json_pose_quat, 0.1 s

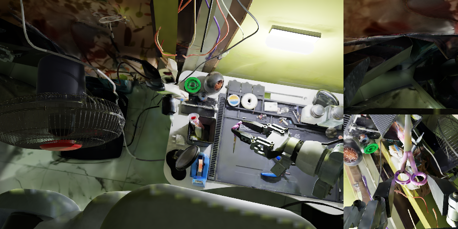R 295 -103 205, 30 83 -47, -71 52 46, 43. L 424 564 161, 50 -30 -82, -51 -86 0, 101. Camera 107 36 974, 23 5 -97, 21 -98 0
{"right": {"position": [0.295, -0.103, 0.205], "rotation": [0.327, -0.280, 0.809, 0.400], "gripper": 0.043}, "left": {"position": [0.424, 0.564, 0.161], "rotation": [0.081, 0.920, -0.250, 0.292], "gripper": 0.101}}

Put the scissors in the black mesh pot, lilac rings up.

{"right": {"position": [0.293, -0.086, 0.208], "rotation": [0.353, -0.343, 0.761, 0.423], "gripper": 0.000}}
